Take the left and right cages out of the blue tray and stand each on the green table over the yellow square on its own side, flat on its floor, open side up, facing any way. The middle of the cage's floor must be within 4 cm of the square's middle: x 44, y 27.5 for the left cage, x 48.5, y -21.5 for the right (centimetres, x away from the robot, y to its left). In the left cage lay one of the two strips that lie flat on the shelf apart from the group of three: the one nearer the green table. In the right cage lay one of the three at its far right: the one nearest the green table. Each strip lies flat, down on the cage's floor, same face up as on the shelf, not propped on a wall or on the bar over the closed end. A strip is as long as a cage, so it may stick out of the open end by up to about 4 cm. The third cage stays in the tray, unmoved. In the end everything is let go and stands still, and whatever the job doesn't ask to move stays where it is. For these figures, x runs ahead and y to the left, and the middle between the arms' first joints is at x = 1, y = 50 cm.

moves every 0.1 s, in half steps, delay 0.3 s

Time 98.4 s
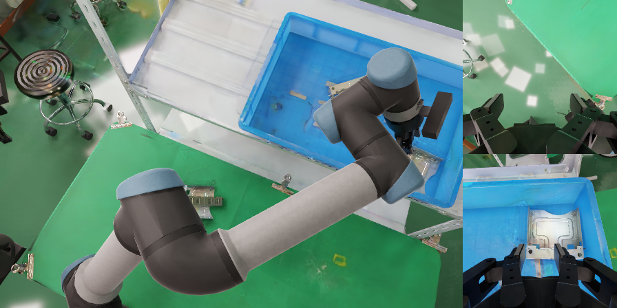C566 R603689339551586494456520412038 L346707355500600498540499408085

R501496497
hold
hold
hold
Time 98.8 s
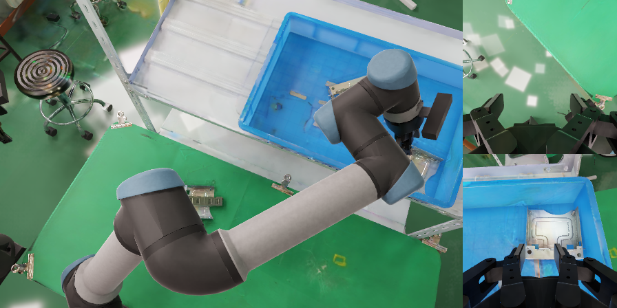C566 R603689339551586493456519412038 L346707355500600498540499408085

hold
R514504502
R529512504
R552524506
R564532508
R566546512
R560560513
R538566513
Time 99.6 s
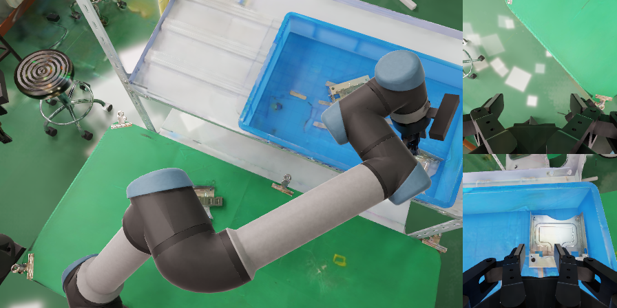C566 R609691339551586493456520413038 L346707355500600498540499408085

R521562512
R507550510
R503542510
R502532508
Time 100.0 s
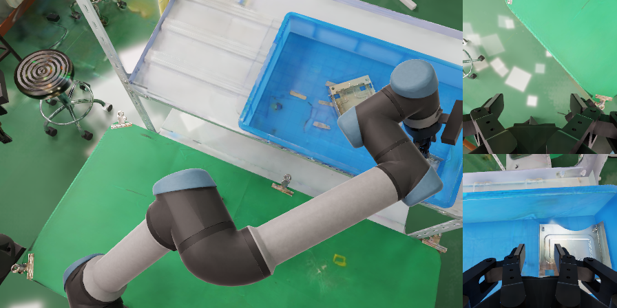C566 R618699341551586493456520413038 L346707355500600498540499408085

R500528509
R501520506
R501516506
R500514504500500500462
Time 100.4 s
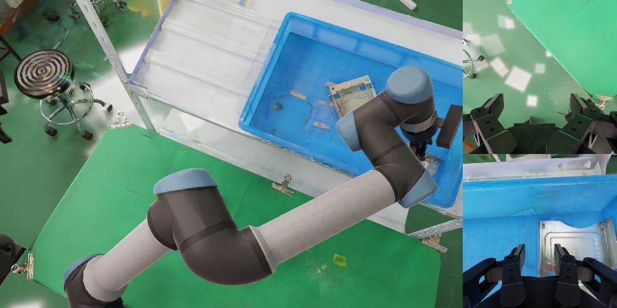C566 R619704342552585494456520413038 L346707355500600498540499408085

R500514504500500500462
R498512505500500500462
R498506505498500501477
R499504503500500500493
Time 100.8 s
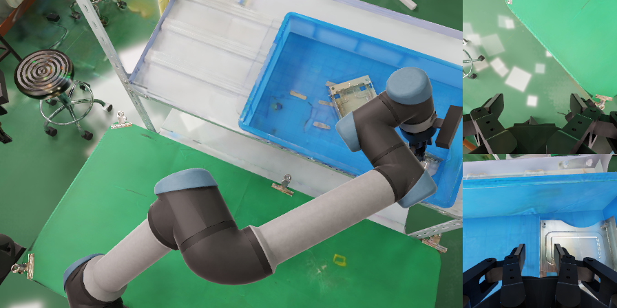C566 R619705342552585494455520413030 L346707355500600498540499408085

R499504503
R501504502
R499504503
R498504501
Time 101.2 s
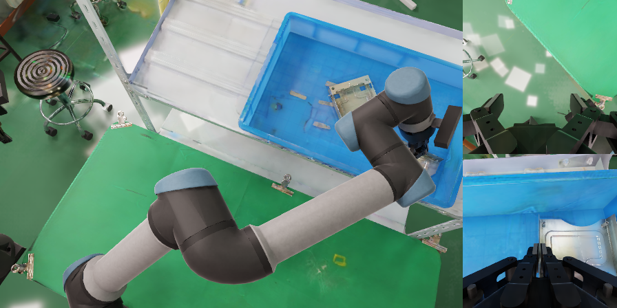C566 R619706342552585493455520413003 L346707355500600498540499408085

R498504501
R498504501
R498504501
R498484501
R500464500
R499432498
R498414496
R496408493
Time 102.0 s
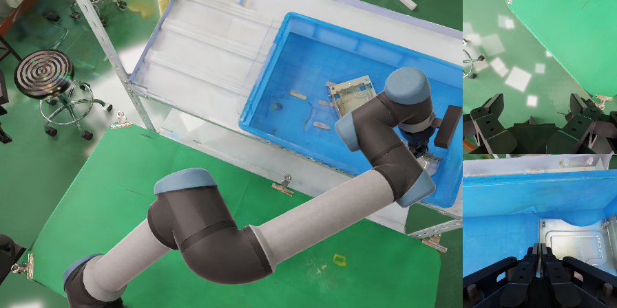C566 R619704342552585493455520413003 L346707355500600498540499408085

R496414488
R499448489
R501476493
R503500496
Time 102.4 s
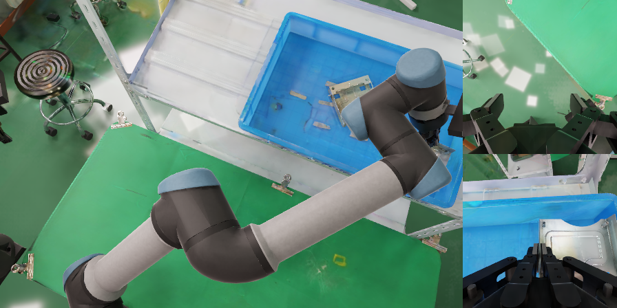C566 R618690342551585494455520413003 L346707355500600498540499408085

R503498496
R503496496
R503494496
hold
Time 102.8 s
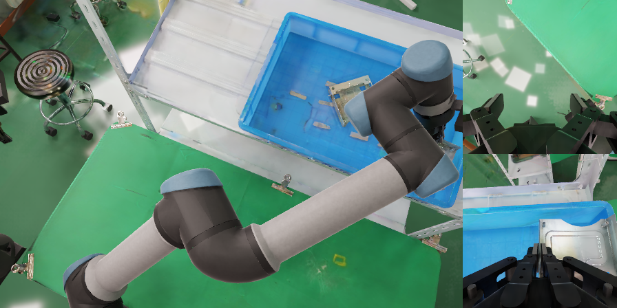C566 R618686341551586493455520413003 L346707355500600498540499408085

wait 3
R489492483496498502497
R479488466495496503497
R463482438490494503497
R454482425490492503497
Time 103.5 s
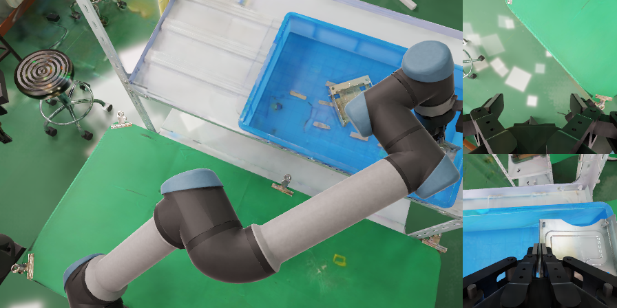C566 R618685340551586493456520413003 L346707355500600498540499408085

R442488406489490501497
R436496398489488501497
R431516391489486501497
R429524392491486500497
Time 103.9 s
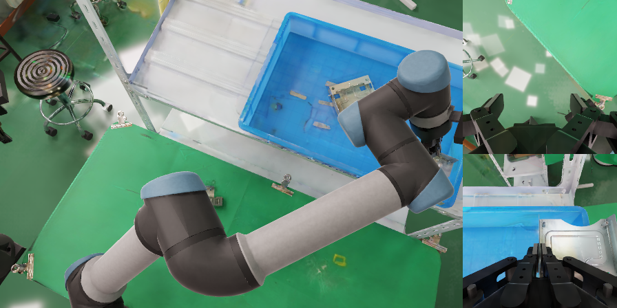C566 R612684330550586491459514410003 L346707355500600498540499408085

R430554399493484499497
R431572405493484499497
R441600426494482501497
R447614443496480500497
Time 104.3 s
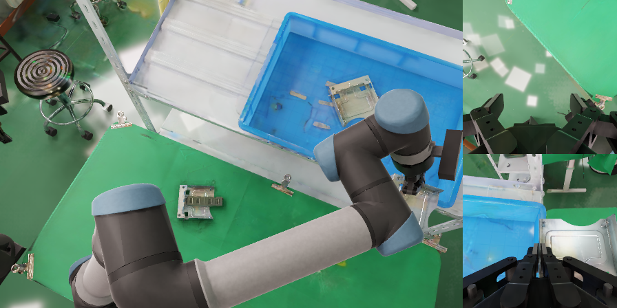C566 R600688311550586490467508406003 L346707355500600498540499408085

R459630467496480500497
R463634476496482500497
R470638488496484502497
R472642494497484504497
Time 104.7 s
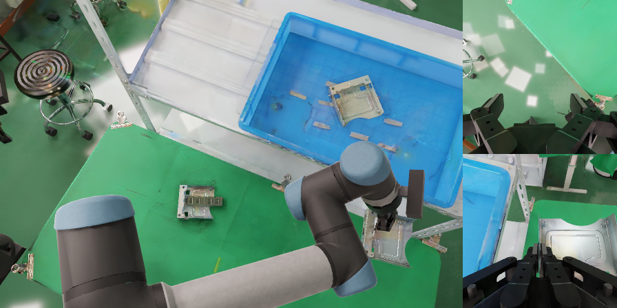C566 R590706298551586492478505403003 L346707355500600498540499408085

R478648500497484504497
R481650503496484502497
R484650504496486502497
R484650504497488504497
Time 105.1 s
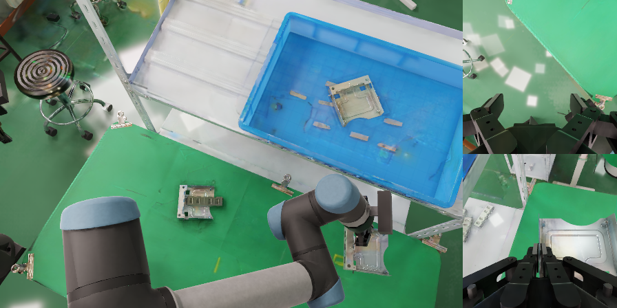C566 R585731296551586496488503401003 L346707355500600498540499408085

R487640504497492504497
R488630504499494503497
R492598502
R494578501
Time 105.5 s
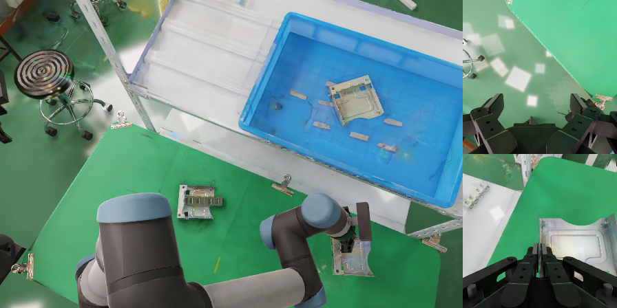C566 R582757297551586499497501400003 L346707355500600498540499408085

R496550500
R496540500
R495528498
R496522500
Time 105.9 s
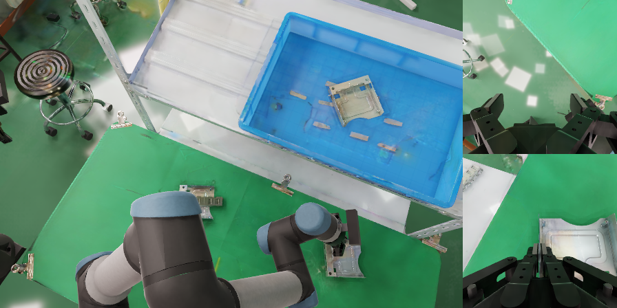C566 R582773297551586500498501400003 L346707355500600498540499408085

R496514500
R496510500
R496506500500500500529
R496504500500500500529
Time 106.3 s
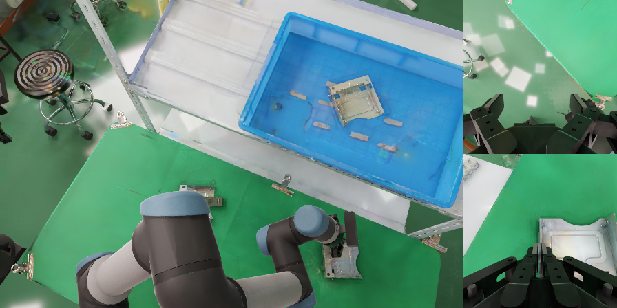C566 R582777297550586500498501400003 L346707355500600498540499408085

R496504500498500501529
R496504500498500501517
R496504500498500501505
hold
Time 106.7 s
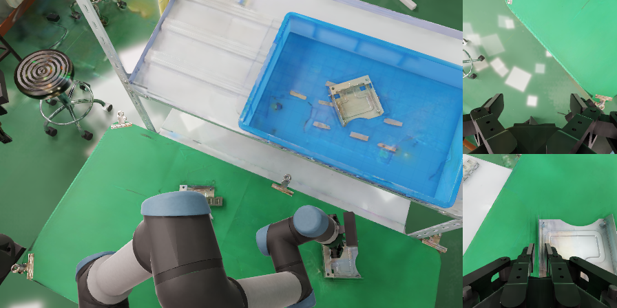C566 R582778297551586500498501400021 L346707355500600498540499408085

hold
hold
R500482500
R500462500
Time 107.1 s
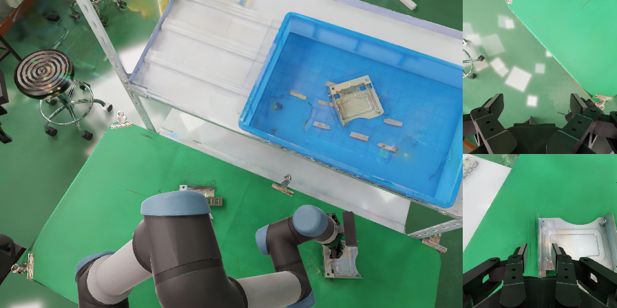C566 R581778297550586499498500400032 L346707355500600498540499408085

R506434508503498496500
R514418515506498490500
R545438547515494477517
R569468573523492464517
R588508597525490461530
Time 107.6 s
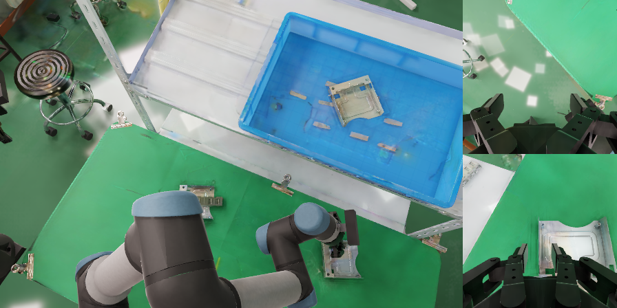C566 R581772298551586500499501400032 L346707355500600498540499408085

R587526600522492463518
R591536602517496471515
R589536603515498477500
R587542600512502488500
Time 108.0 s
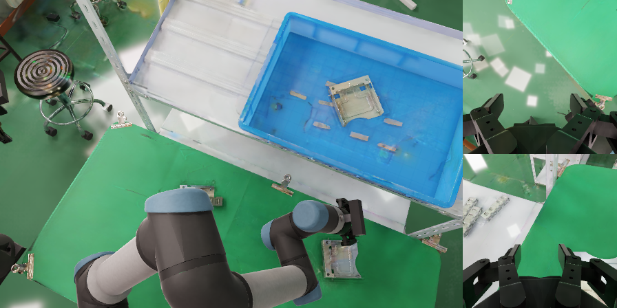C566 R593768310566574513505513401054 L346707355500600498540499408085

R582550593510504493500
R579554584505508502500
R577556580504508509500
R574546573500510518500
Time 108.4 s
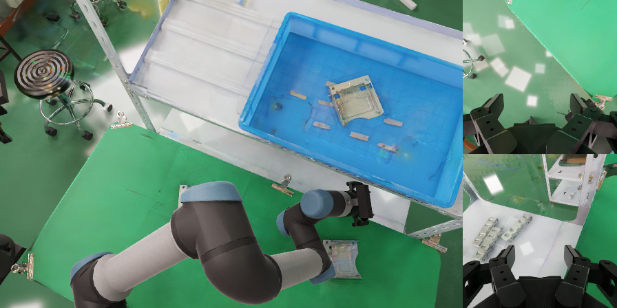C566 R609776328575563519508520402063 L346707355500600498540499408085

R569542568500512522500
R564530562497514526500
R560526558497514526500
R554518551497512526500
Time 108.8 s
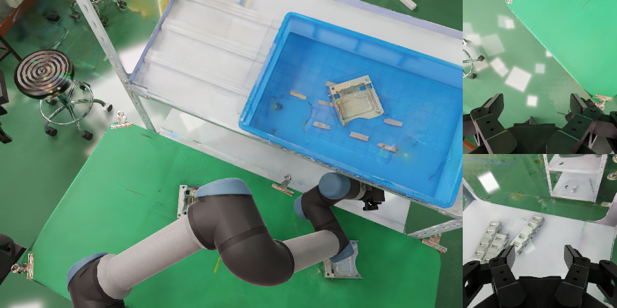C566 R622785342571568516501522403063 L346707355500600498540499408085

R550516547499510525500
R545512540498508523500
R538510537498508519500
R522504522498506510500
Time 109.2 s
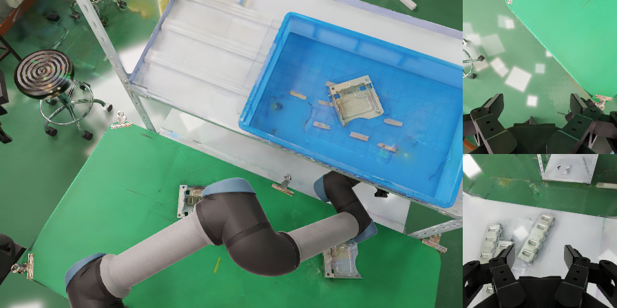C566 R633790352560579510489520403063 L346707355500600498540499408085

R509502509
hold
R501496502
R501496502
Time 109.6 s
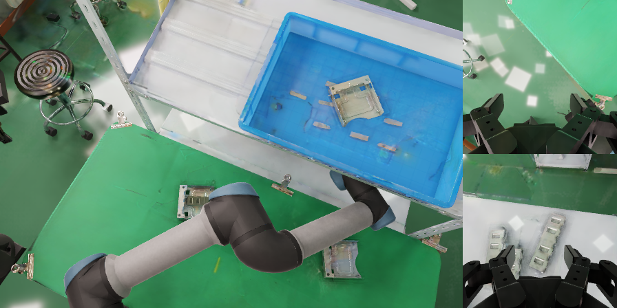C566 R639792357552585506483517403063 L346707355500600498540499408085

R501496502
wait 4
R502518504
R504538507
R506562508500498500491
R506572508501498502491
R508564503501498502491
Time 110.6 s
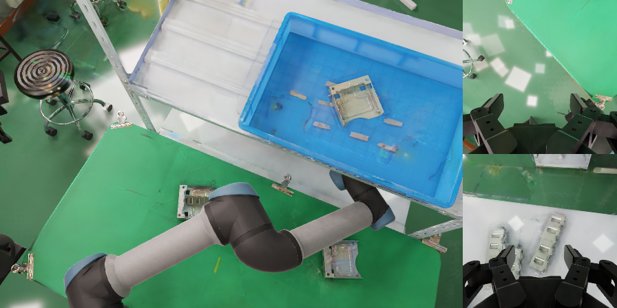C566 R639793358552585506483517403063 L346707355500600498540499408085

R508552498
R508534494
R505528493
R502516495
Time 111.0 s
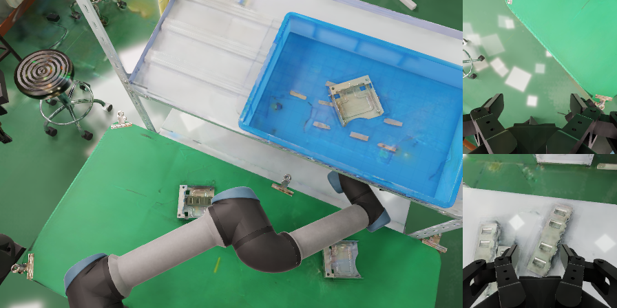C566 R640804359552585507484518403054 L346707355500600498540499408085

R500510496
R500506496498500501460
R500506496498500501460
R500506496498500501460
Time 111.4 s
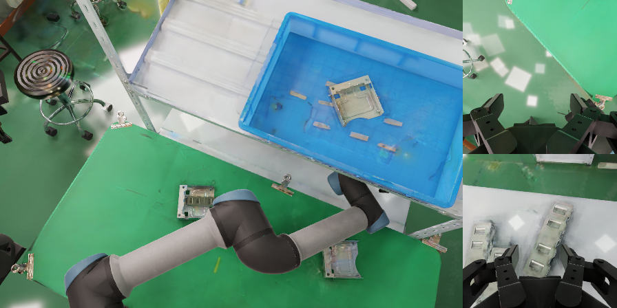C566 R641807359552585507484518403054 L346707355500600498540499408085

R499504498500500500461
R499504498500500500471
R499504498500500500471
R499504498501500502471
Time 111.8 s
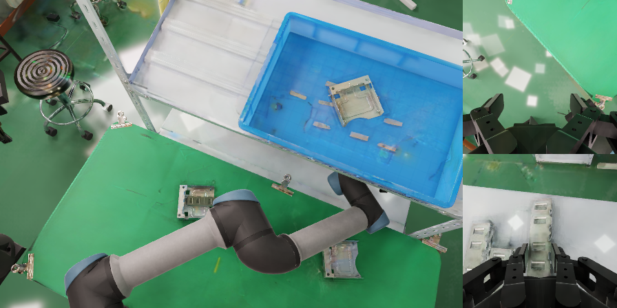C566 R641807359552585507484517403029 L346707355500600498540499408085

R499504498
R499504498
R499504498
R499504498
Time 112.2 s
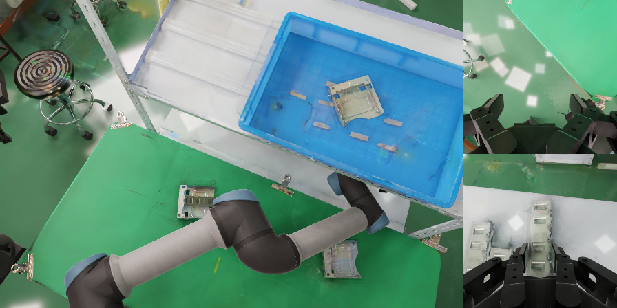C566 R641807359552585507484518403029 L346707355500600498540499408085

R499504498
R499504498
R499504498
R499484498
R498464496
R492440488502498495490
R486428480505498491490
R476430469508496485490
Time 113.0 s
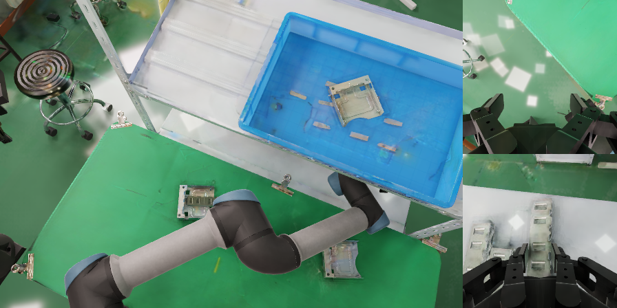C566 R641806359551585507484518403029 L346707355500600498540499408085

R473434464511494481490
R463446452513492476490
R457448445513492476490
R448450436513492476490
